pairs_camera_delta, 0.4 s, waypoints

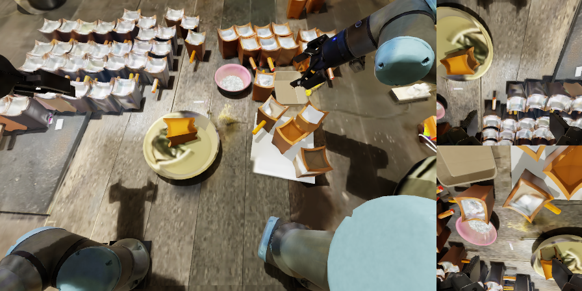R 236 -228 617, -51 11 85, -24 94 -26, 88. L -367 -118 437, 0 -4 100, -100 2 0, 88. Camera 770, 0 -42 -91

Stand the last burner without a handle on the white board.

R: position x=-50 y=+13 z=+36 rotation rx=+5.2 ry=-1.2 rz=-31.8
